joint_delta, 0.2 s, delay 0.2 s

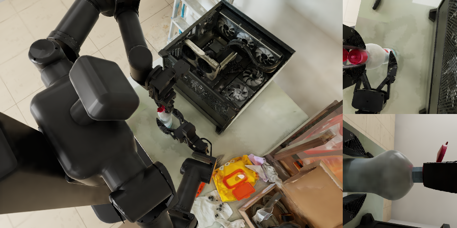R joints 3 -27 31 -92 -9 -15 64, 244 37 117, -11 97 -21, 99 12 1, 65. L joints 89 146 76 -143 169 -34 82, 243 25 245, 0 -1 -100, 24 -97 1, 26. Camera 55 -274 1170, 20 26 -94, 80 -60 0

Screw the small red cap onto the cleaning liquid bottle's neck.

R500500500500500500500460 L504502492505494500495474
